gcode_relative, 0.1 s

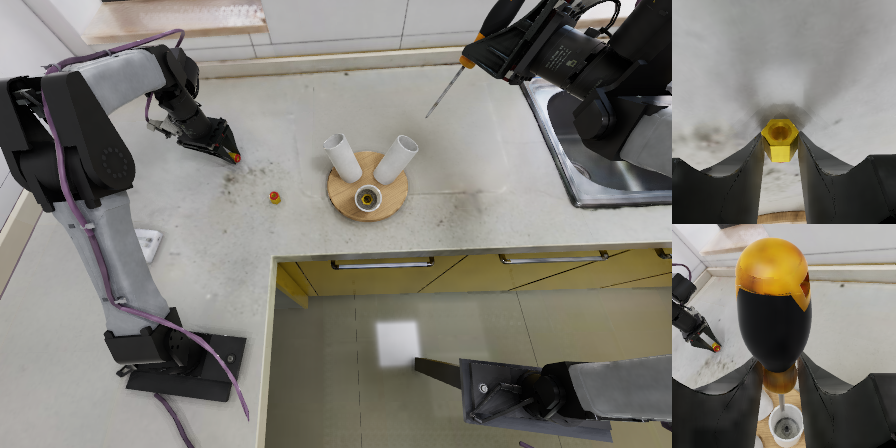R 487 -155 275, 72 69 -2, 60 -65 -47, 24. L 450 343 18, 3 -5 -100, 98 -19 4, 24. Camera 47 9 555, 40 8 -91, 10 -99 -5

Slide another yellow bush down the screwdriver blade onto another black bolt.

T1 G91 G1 X0.0 Y0.0 Z0.0 A0.0 B0.0 C0.0 S0.0
T2 G91 G1 X4.3 Y-10.9 Z4.3 A-0.7 B-1.8 C-3.8 S0.0
